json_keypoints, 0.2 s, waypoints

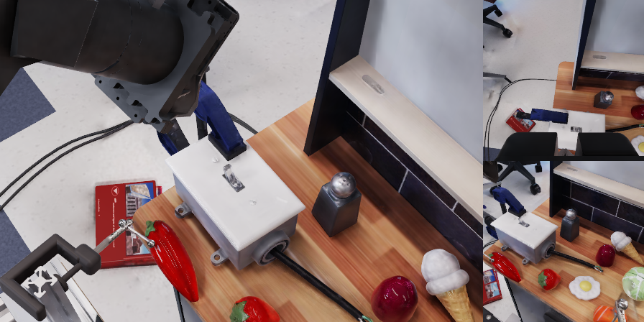R 289 119 182, 64 12 -76, 15 -99 -2, 0. Camera 139 -183 625, 30 44 -84, 83 -56 0
{"arm": {"points": [212.7, 104.8, 273.6, 287.9, 128.7, 182.7, 291.0, 109.0, 182.3]}}

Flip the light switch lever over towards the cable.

{"arm": {"points": [210.0, 113.0, 250.3, 280.9, 131.2, 154.8, 283.3, 111.3, 154.8]}}
